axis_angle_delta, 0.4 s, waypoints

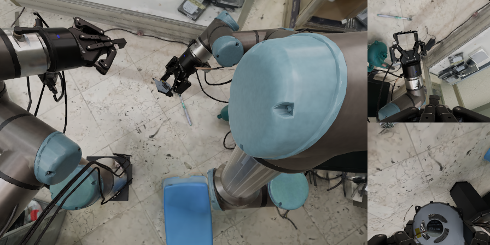R 339 64 239, -46 67 -58, -89 -30 35, 73. L 345 146 527, 48 -59 -65, 84 52 15, 0. Camera 82 -4 956, 17 0 -99, 0 -100 0

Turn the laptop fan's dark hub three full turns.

right position: 1.7 -4.2 8.8; rotation: 0.76 0.61 -0.22 23.6; gripper: 3.4
left position: -0.5 -6.0 -2.6; rotation: -0.90 -0.13 -0.42 12.4
